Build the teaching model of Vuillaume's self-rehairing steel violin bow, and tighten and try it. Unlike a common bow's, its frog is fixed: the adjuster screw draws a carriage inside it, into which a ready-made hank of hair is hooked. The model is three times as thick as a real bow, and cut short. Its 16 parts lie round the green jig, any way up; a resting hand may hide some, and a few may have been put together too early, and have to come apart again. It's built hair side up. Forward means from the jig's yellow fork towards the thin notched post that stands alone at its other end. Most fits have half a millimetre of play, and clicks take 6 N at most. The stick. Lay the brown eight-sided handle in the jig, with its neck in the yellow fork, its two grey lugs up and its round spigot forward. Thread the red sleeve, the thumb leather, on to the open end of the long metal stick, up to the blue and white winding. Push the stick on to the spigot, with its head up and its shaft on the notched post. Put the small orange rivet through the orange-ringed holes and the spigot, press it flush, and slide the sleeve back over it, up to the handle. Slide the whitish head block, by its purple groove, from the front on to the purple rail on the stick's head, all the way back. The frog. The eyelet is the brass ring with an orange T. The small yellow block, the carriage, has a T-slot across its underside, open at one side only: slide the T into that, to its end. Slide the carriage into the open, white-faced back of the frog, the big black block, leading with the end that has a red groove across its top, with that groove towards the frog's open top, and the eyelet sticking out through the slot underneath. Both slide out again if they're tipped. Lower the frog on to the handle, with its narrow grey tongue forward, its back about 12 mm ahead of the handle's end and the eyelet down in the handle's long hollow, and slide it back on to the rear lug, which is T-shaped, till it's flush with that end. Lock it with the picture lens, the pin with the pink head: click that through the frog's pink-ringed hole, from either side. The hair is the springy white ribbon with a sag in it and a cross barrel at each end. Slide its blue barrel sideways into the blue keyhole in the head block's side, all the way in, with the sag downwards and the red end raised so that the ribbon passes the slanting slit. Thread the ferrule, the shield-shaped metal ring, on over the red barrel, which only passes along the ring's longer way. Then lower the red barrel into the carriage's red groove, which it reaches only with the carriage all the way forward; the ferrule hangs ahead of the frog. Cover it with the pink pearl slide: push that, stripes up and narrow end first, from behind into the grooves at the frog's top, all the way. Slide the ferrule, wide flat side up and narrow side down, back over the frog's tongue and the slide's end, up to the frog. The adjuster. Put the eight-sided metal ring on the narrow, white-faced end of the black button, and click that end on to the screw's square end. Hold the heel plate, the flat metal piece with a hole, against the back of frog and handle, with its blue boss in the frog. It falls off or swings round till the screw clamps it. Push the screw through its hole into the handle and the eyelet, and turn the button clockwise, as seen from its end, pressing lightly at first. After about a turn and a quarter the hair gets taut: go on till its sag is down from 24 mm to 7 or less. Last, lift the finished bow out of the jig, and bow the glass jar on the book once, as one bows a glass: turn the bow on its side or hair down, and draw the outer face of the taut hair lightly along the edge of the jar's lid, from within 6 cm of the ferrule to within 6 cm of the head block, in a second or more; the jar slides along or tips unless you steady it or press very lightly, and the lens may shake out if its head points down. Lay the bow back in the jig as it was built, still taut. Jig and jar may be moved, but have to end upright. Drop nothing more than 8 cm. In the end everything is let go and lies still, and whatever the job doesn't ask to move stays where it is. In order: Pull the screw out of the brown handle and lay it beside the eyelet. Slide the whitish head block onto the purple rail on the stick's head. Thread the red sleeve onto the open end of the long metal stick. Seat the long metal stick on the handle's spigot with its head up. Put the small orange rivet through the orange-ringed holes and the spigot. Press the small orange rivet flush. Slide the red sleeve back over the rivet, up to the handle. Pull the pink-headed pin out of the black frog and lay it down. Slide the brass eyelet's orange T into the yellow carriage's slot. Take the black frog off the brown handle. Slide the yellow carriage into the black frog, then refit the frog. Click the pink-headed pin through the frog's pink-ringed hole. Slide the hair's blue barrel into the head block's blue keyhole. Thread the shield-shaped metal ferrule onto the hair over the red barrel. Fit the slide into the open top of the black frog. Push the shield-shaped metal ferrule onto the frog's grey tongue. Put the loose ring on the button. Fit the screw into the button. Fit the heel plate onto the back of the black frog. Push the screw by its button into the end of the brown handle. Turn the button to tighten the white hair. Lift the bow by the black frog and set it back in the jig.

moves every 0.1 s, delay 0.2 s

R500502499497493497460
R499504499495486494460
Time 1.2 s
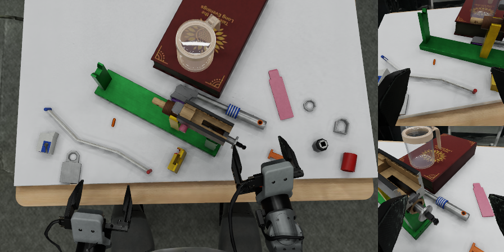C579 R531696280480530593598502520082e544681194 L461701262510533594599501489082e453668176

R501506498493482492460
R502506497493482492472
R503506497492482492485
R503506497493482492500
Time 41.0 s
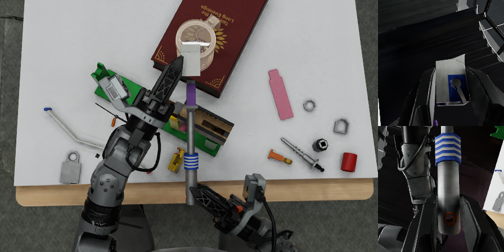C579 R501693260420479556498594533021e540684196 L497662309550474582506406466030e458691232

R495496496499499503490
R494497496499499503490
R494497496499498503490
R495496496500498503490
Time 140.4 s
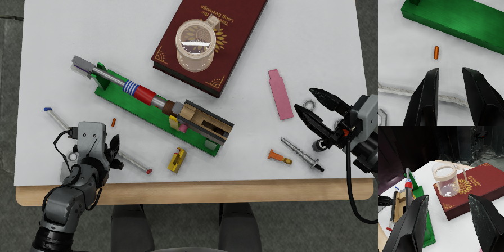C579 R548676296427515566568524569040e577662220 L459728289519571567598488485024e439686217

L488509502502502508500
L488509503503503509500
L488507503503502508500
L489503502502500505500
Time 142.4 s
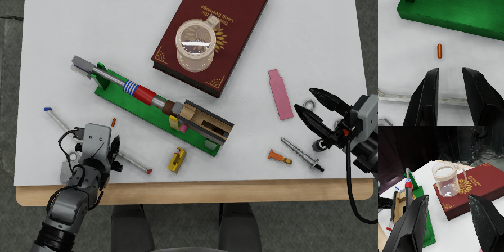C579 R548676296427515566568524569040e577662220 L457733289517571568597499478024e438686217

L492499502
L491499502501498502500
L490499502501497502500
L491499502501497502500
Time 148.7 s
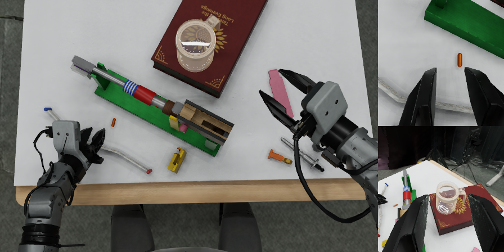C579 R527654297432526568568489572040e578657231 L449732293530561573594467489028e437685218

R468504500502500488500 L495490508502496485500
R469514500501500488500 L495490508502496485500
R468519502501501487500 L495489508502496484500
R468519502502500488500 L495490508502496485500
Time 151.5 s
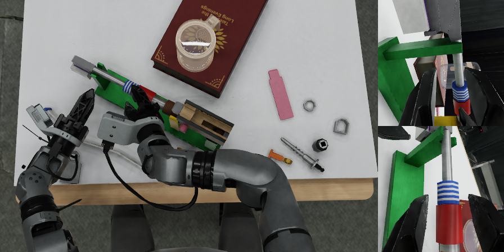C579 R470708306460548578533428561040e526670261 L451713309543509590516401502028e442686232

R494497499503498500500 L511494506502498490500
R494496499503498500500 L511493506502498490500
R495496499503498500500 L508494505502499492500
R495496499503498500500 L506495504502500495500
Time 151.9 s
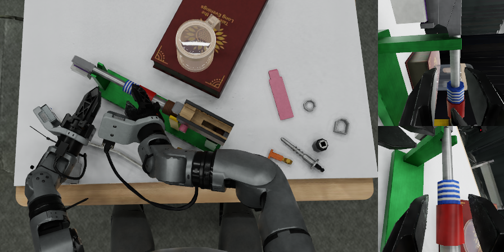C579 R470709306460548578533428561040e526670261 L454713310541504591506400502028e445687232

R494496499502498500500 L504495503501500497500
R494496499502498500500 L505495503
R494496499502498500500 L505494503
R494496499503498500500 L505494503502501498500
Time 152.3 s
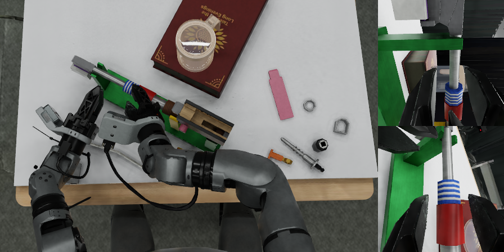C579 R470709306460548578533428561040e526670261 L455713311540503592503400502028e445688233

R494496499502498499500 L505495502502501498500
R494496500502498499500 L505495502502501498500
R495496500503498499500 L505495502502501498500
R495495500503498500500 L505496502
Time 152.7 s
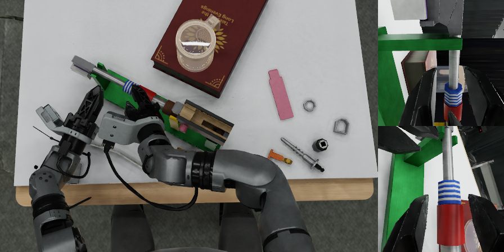C579 R470709305460548578533428561040e526670261 L455713311540503592503400502028e445688232

R495495500503498500500 L505496502
R494495500503498500500 L505496502
R494495500503498500500 L505496502
R495495500503498500500 L505496502
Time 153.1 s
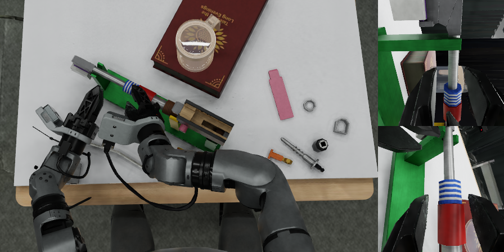C579 R470709306460548578533428561040e526670261 L455713311540502592502400501028e445688233

R495495500503498500500 L505496502
R495495500503498500500 L505496503
R494495500503498500500 L505496503
R494495499503498500500 L504497502
R496496500 L503497501
R496496500 L503497501
R496496500 L503497501
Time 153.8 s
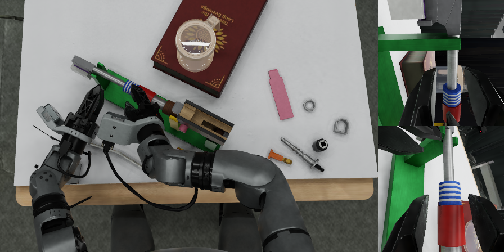C579 R469709306460548578533428561040e526670261 L455713311540502592502400501028e446688233

R496496500 L503497501
R496496500 L503497501
R496496500 L503497501
R496496500 L503497501
R497497500 L502498501
R498498500 L501499501
hold
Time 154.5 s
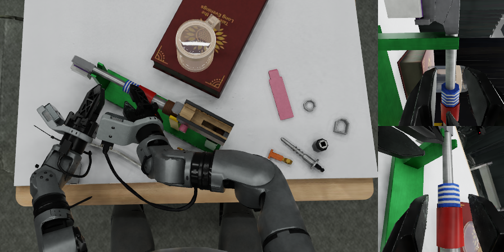C579 R469708306459547578532427560040e526670261 L455712311540501591501400500028e446688233

hold
hold
hold
hold
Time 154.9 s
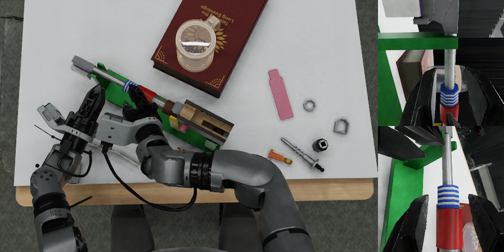C579 R468708305459546578532427560040e525670261 L456712311541500591501400500028e446688233

hold
R499503505
R497506509
R496507511
R498504507
R499504506
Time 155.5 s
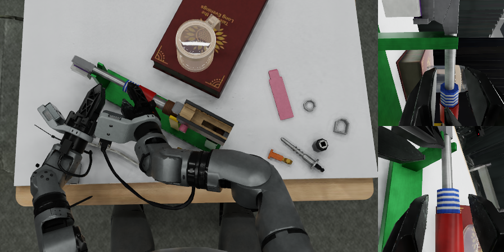C579 R468709307459546579532426560040e524670261 L456712311541500591501400500028e446687233

R498504505
R497504507
R498504506
R498504506
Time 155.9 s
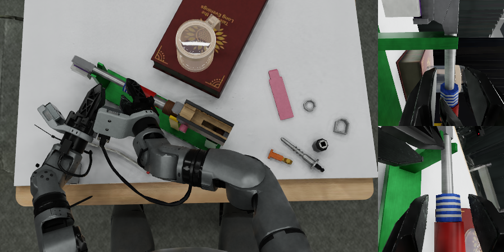C579 R466710310459546579532427560040e521670260 L456712311541500591501400500028e446687233

R499504505
R499503503
R500502501
R500501500500500499460
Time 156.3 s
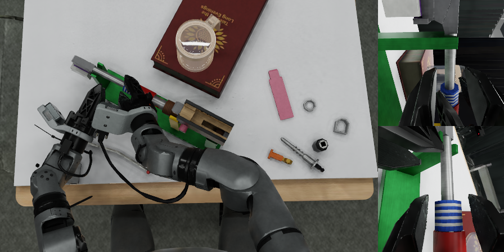C579 R466711311459546579532427560040e520669260 L456712311541500591501400500028e446687233

R500501500500500499460
R501501500500500499475
R501500500500500500476
R501500500500500500476
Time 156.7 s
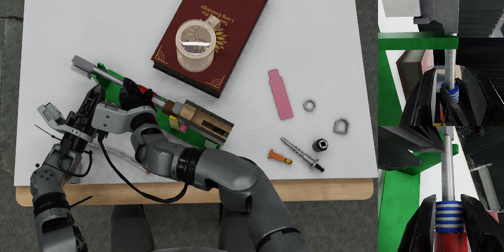C579 R466711311459546579532426560025e519669259 L456712311541501591501400500028e446687233

hold
hold
hold
hold
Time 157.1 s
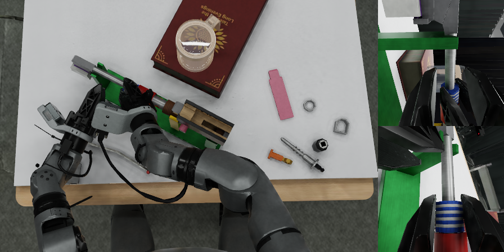C579 R466711311459546579532426560025e519669259 L456712311541501591501400500028e446687233

R500501500493499503490
R500501500487499506490
R499501499482500509490
R499501499481500509490
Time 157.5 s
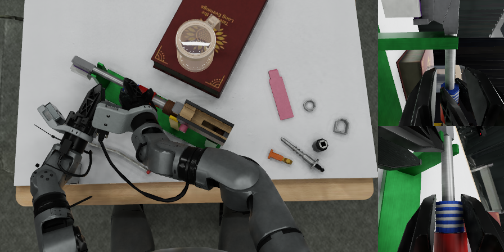C579 R466711311457549576533431564025e521669260 L456712311541501591501400500028e446687233

R499501499480500510490
R499501499480500510490
R499501498480500510490
R500500499480500510490
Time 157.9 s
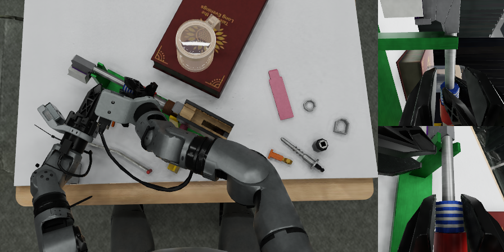C579 R466711312452558566539447575025e523667262 L456712311541501591501400500028e446687233

R500500499480500510490
R500500499480500510490
R500500499480500510490
R500500499480500510490
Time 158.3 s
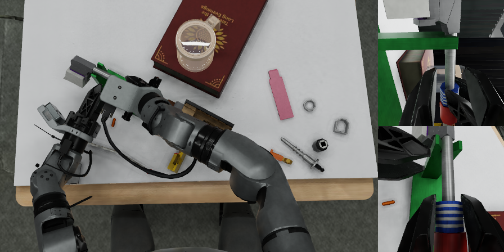C579 R466711312444566550544473586025e524665264 L456712311541501591501400500028e446687233

R500500499480500510490
R500500499480500510490
R501501500486500506490
R502501500493500503490
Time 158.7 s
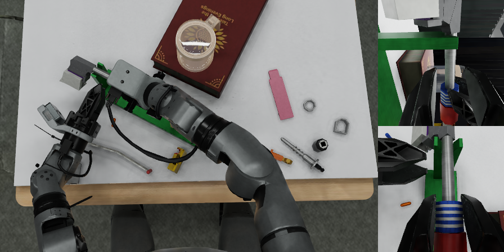C579 R466711312437568537545494589025e522663264 L456712311541501591501400500028e446687233

R501501500497500501490
hold
hold
hold
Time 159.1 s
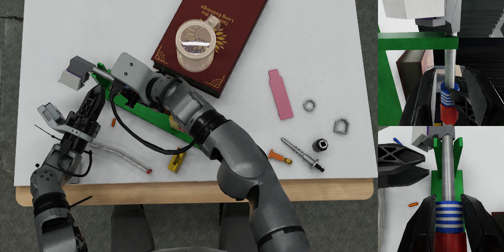C579 R466711312434569531545504589025e520661264 L456712311541501591501400500028e446687233

hold
L502499505
L504499510
L504500511500499500500
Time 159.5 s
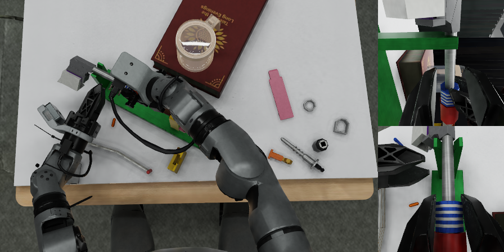C579 R466711312434569530545504589025e519661264 L456711312541500591501400500028e446687234

L503502506
L503502505
L504501506
L505502508
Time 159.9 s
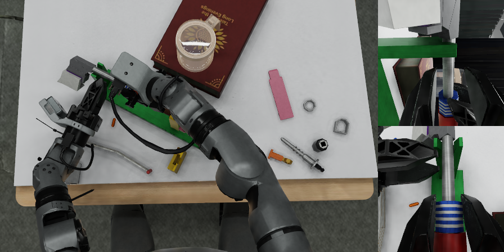C579 R466711312434569530545504589025e519661264 L456711315540500592501400500028e446686237

L505502507
L505503505
L504502504
L503501503
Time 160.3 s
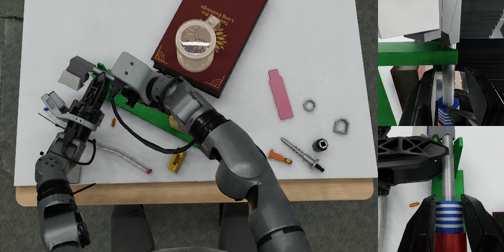C579 R466711312434569530545505589025e519661264 L457711317540500592501400500028e447685239

L503501502
L502501501500500500472
L502500501500500500472
L503500500500500500486
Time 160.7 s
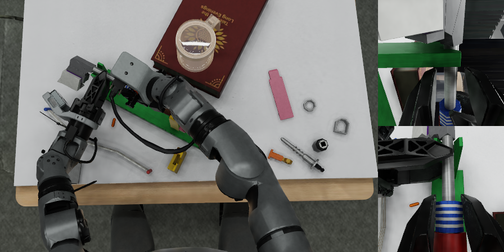C579 R466711312434569530545505589025e519661264 L458712318540501592501400500015e447685240

L502500500500500500489
L502500501500500500489
L502500501500500500489
L502500500
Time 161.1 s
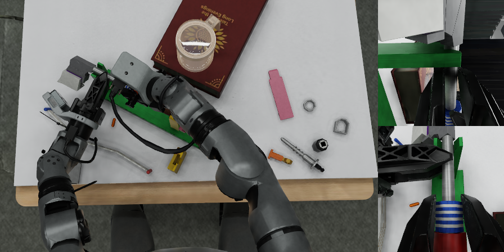C579 R466711312434569530545505589025e519661264 L458712318540501592501400500013e447685240

L502500500
L502500501
L502500501
L502500500
L503500500
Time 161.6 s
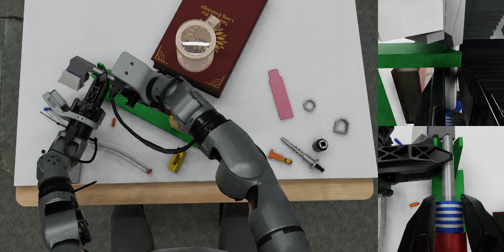C579 R466711312434569530545505589025e519661264 L458712318540501592502400500013e447685240

L503500501
L502500501
L502500500
L502500500
L502500501
L502500500
L503500500
L502500501
L502500501
L502500500
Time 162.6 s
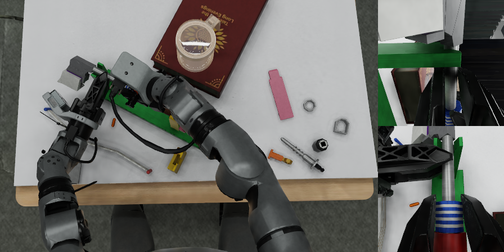C579 R466711312434569530545505589025e519661264 L458712318540501592502400500013e447685240

L502500500
L502500501
L502500500
L502500500
L502500501
L502500500
L502500500
L502500500
L503500501
R500500500500500500516 L502500500
R500500500500500500516 L502500500
R500499500500500501513 L503500501
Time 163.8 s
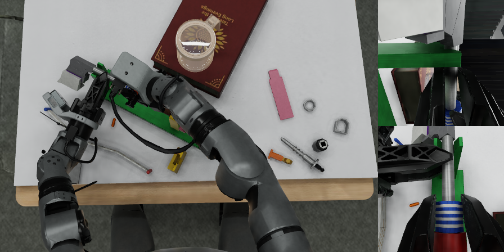C579 R466711312434569530545505589026e519661264 L458712318540501592502400500013e447685240

R498497501 L502500501
R497497500 L502500500
R497497500 L503500500
R497497500 L502500501
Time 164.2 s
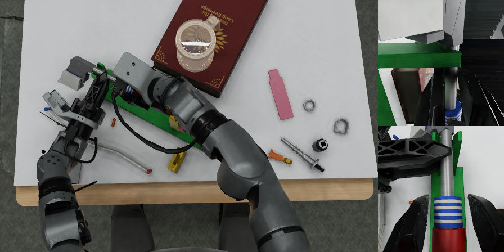C579 R467712312435570530546505589039e520661264 L458712318540501592502400500013e447685240

R498498501 L502500501
R498498501 L502500500
R498498501 L502500500
R498497501 L502500500
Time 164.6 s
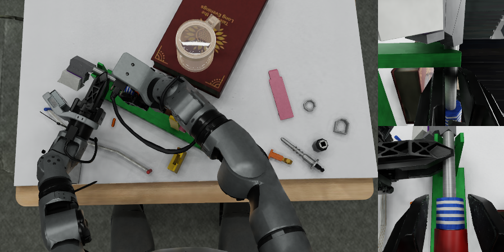C579 R466712311434569529545505589039e520661264 L458712318540501592502400500013e447685240

R498497501 L502500500
R497497501 L502500500
R498498501 L502500500
R498498501 L502500500
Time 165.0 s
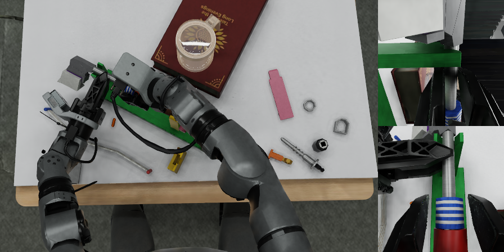C579 R466712311434569529545505589039e520661264 L458711318540501592502400500013e447685240

R498497501 L502500500
R498497501 L502500501
R497497501 L502500501
R498497501
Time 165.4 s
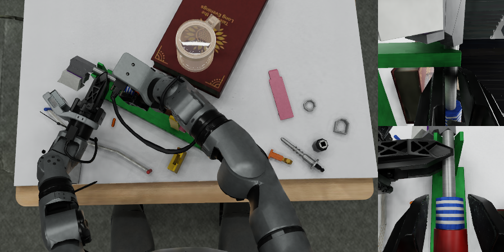C579 R466712311434569529545505589039e520661264 L458712318540501592502400500013e447685240

R498498501
R497497501
R497497501
R498497501
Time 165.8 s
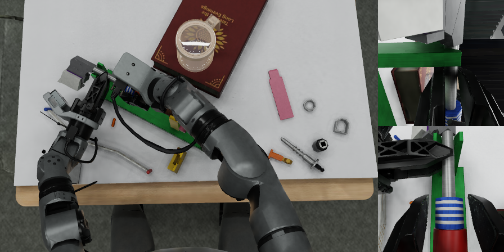C579 R466712311434569529545505589039e520661264 L458712318540501592502400500013e447685240

R498497502
R497497501
R497497501
R497496501
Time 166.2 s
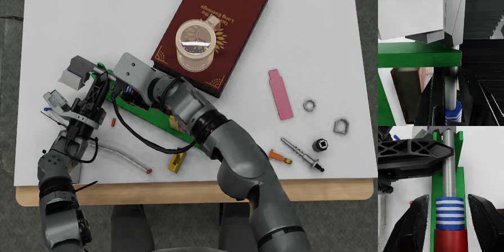C579 R467712311435570529546505589039e520661264 L458712318539501592501400500013e447685240

R497496501
R497496501
R498497501
R498497501
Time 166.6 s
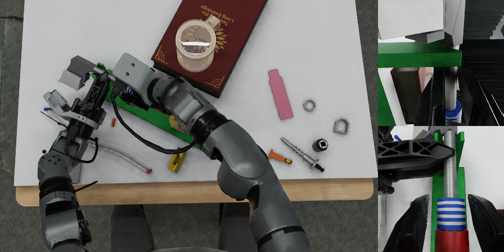C579 R466712311434569529545505589039e520661264 L458712318539501592501400500013e447685240

R498497501
R498497501
R498498501
R506490498
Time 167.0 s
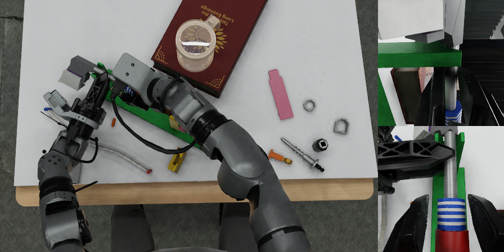C579 R466712311434569529545505589040e522662265 L458712318539501592501400500013e447685240

R514482495
R515475490 L501500500493500503490
R511473487 L501501500487500506490
R502480489507500500500 L501499500483500508490
R494487491514500497500 L501500499481500509490
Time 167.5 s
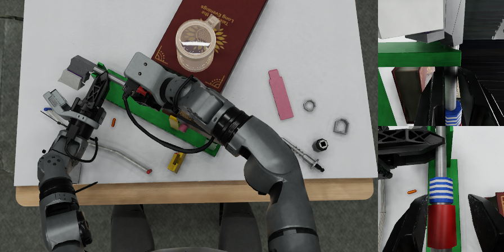C579 R475707310436571530546504589040e532662266 L458712318539508592505400506013e448686239

R490491493518500495500 L500500499481500509490
R493492497520500493500 L500500498481500509490
R495495498521500492500 L500501498481500509490
R494495497521500492500 L500501498481500509490
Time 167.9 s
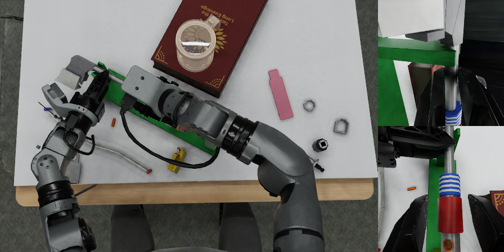C579 R473705306441569542546485588040e536664265 L458712318536533587517406529013e449687237

R495495497521500492500 L500501498482500508490
R495496497520500492500 L500501497482500508490
R496497498520500492500 L500501497482500508490
R496497498521501492500 L500501497482500508490
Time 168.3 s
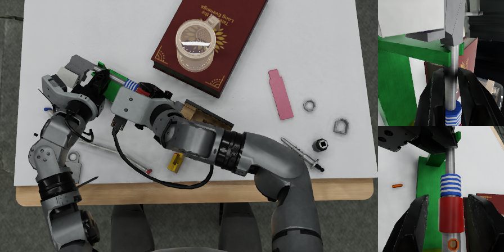C579 R472706305449564558542459581040e534667264 L458712318531557577527418550013e450686241

R496497498521501493500 L499501497482500508490
R496498498521500492500 L499501498482499508490
R496498499521500492500 L499501498481499509490
R497499499521501492500 L499501498481500509490
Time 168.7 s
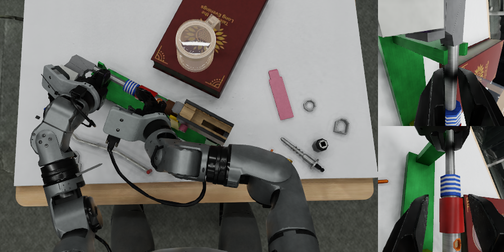C579 R471706303456556570536440571040e531670262 L458713318524573564535432565013e452683246

R498500500521501492500 L499502497481500509490
R498500500521501492500 L499502497482500509490
R497500505514501495500 L498502498486500507490
R497501508507501498500 L498502498490500505490
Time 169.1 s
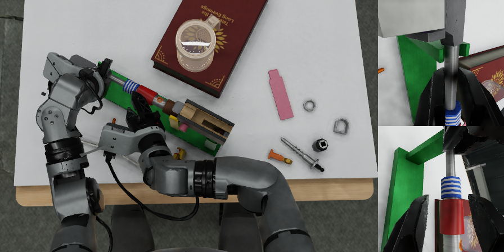C579 R470708302462540583527419552040e526673259 L458712317513589543541456580013e454676254

R496500510 L498502498492500504490
R493499508 L498502498493500503490
R493499508 L498501499494500503490
R494499508 L499501499494500503490
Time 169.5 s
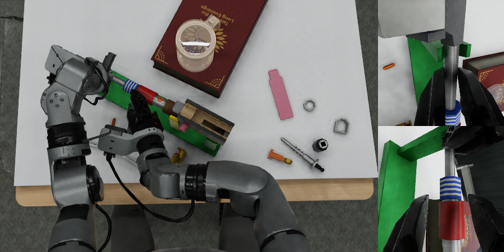C579 R470709304464537586524415547040e523673258 L458713317508594533543467584013e454671259

R494498506 L498501499496500503490
R494497503 L498502498497500501490
R495496501 L498501499
R496496500 L498501499
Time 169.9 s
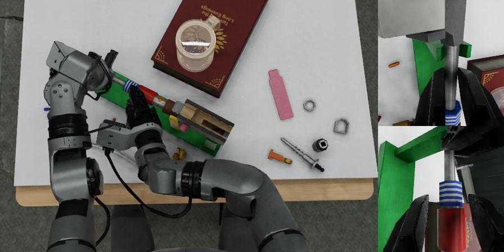C579 R469710306464537586525415547040e522673258 L458713317506596529544472585013e455668261

R496495500 L498501499
R495495500 L498500499
R495495500 L498501499
R496496500 L498500499
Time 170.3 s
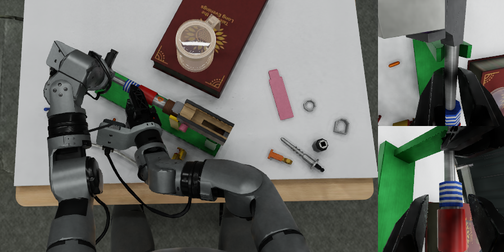C579 R469710307464537586525415547040e522673257 L458713317506596528544472585013e455667261

R496496500 L498500499
R496496500 L498500499
R496496500 L498500499
R495496500 L498501499
R496497500 L498500499
R498497500 L498500499
R499498500 L498501499
